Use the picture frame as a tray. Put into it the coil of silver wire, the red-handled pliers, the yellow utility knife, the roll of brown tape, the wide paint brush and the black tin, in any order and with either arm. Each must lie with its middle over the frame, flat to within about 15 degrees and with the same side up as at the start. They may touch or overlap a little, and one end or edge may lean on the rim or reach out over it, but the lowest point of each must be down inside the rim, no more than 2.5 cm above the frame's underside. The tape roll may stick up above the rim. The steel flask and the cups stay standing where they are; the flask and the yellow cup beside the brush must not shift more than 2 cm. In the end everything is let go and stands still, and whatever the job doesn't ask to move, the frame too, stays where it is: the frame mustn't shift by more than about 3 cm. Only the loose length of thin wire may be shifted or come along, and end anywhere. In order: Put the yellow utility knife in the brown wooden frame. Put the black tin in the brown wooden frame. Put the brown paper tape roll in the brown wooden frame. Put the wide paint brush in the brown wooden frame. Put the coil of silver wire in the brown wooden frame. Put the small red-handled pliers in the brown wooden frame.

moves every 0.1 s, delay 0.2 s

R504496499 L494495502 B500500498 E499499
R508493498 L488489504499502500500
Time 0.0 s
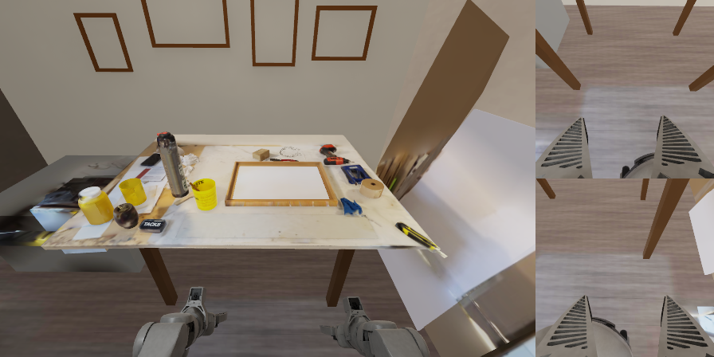C532 R565715345501589545600498502119e556603232 L448707351495587549600503506119e439603233 E500533

R519484493500499500500 L476476507497510501500
R526477489 L468465510494516501500
R535468485502496500500 L461459512492524504500
R538463483503494500500 L462457512491530506500
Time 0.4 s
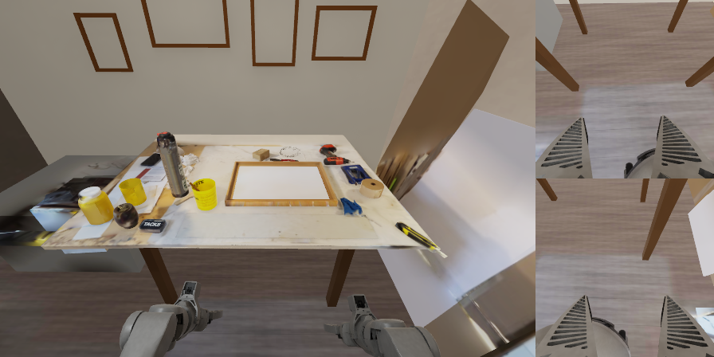C532 R571708344500589546600498503119e561602229 L441699352501589545600502494119e427598238 E500533

R543460480502492500500 L457457510490532508500
R540459480502491500500 L455458510490532510500
R541458481502490500478 L453457510490532512488
R538459481502489500478 L454454514492533512488
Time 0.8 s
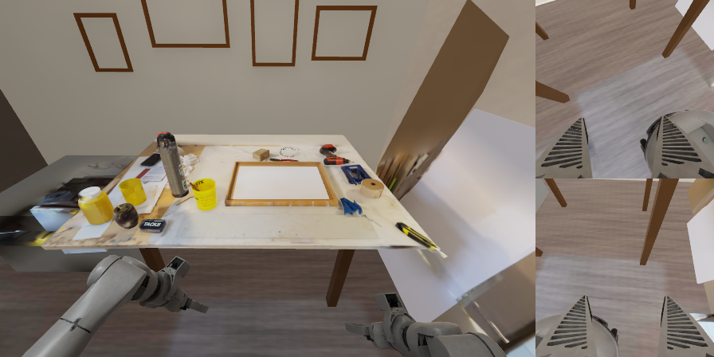C532 R587691339494586550599499512119e576599220 L432685352512596527586503449119e401580257 E500533

R538458483501488499470 L453450518494533513484
R536459482500488499481 L454448520495533514491
R537458484500489499474 L458447519496531514486
R537459484499489499485 L461447517497530514492
